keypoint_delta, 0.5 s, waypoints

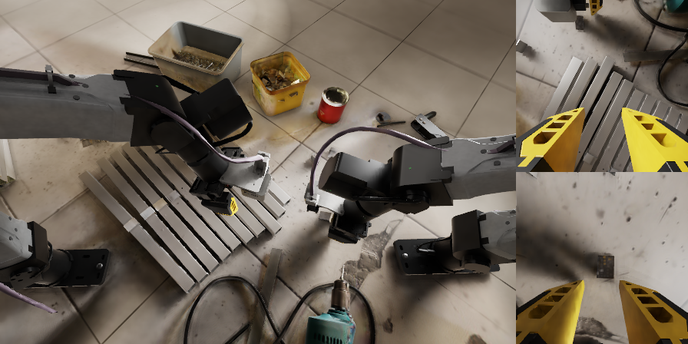R 180 530 172, -15 99 6, 34 0 94, 44. L -36 452 199, 40 90 -16, -33 -2 -94, 48. Camera 547, 1 87 49, 100 -1 0

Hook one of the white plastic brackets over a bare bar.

R492449513494500508487498502 L500499500499499496502498505
